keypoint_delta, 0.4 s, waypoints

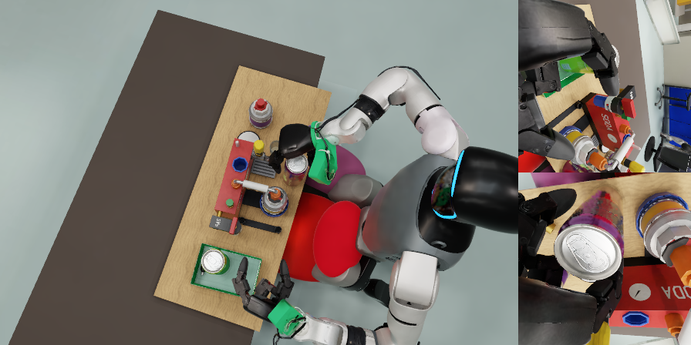R 87 1001 275, 5 97 -25, -98 0 -22, 69, tips -2 44 135, -5 124 129, -42 41 60. L 6 896 34, 4 8 100, 100 0 -4, 68, tips -2 -44 133, -5 -124 128, -42 -41 59. Camera 1110, 0 97 26, 100 0 0

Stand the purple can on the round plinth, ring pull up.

R501502499509499501496500497t500500500i500500500m500500500 L500500500506500500494500500t500499500i500500500
